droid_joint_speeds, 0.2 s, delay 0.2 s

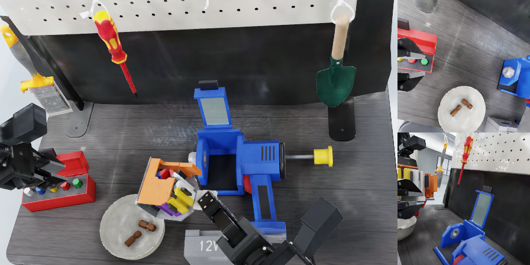R joints -22 -44 77 -96 -122 -20 16, 429 -48 165, 72 67 -17, 1 -27 -96, 7. L joints -36 48 -56 -88 10 39 -46, 489 258 127, 20 -34 -92, -92 -39 -6, 21. Camera 154 -200 856, 49 23 -84, 12 -97 -19

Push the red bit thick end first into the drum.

[0.00, 0.00, 0.00, 0.00, 0.00, 0.00, 0.00, 1.00, -0.07, -0.07, -0.12, 0.33, -0.06, -0.29, -0.10, 0.80]
